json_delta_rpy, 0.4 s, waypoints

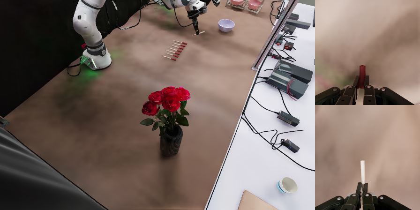R 498 23 112, 42 1 -91, 41 -90 18, 5. L 391 224 125, -40 -8 -91, 73 -63 -26, 12. Camera 847 -1140 869, -29 48 -83, 86 51 0

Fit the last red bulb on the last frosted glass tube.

{"right": {"position": {"x": -43.4, "y": -17.7, "z": 7.6}, "rotation": {"roll": -13.0, "pitch": -5.8, "yaw": 22.1}, "grip": 0.00}, "left": {"position": {"x": 8.9, "y": -23.9, "z": -8.6}, "rotation": {"roll": -25.0, "pitch": -6.6, "yaw": -44.6}, "grip": 0.00}}
